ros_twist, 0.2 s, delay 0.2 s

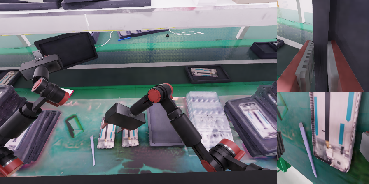R 374 137 64, -1 63 -77, 0 -77 -63, 70. L 650 457 267, 86 47 -21, 48 -88 0, 11. Base. Head 0 50. Camera 106 1 627, 65 1 -76, -2 -100 -3

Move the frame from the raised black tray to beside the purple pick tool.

right_twist: {linear: {x: 0.001, y: -0.002, z: 0.033}, angular: {x: 0.00, y: 0.00, z: 0.00}}
right_gripper: {position: 0.070}
left_twist: {linear: {x: -0.001, y: 0.002, z: 0.015}, angular: {x: 0.02, y: -0.01, z: 0.01}}
left_gripper: {position: 0.004}
cmd_vel: {linear: {x: 0.000, y: 0.000}, angular: {z: 0.00}}
head: {pan: 0.00, tilt: 0.00}
